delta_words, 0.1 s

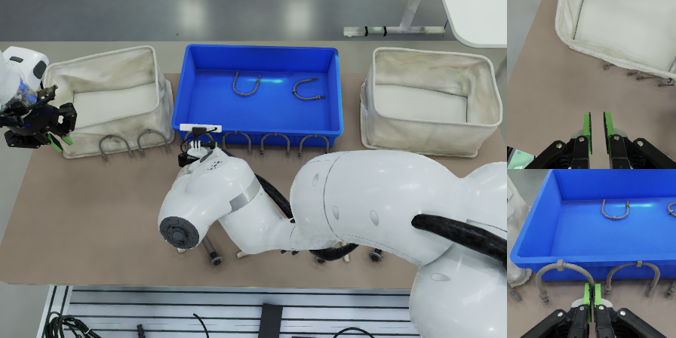R -115 797 513, 5 53 85, 100 -1 -6, 5. L -403 665 448, 0 98 20, 88 -9 46, 17. Camera 853, -2 87 49, 100 2 0

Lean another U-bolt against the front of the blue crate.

R left 5 down 4 away 3 tipaway 2 close 5 L right 0
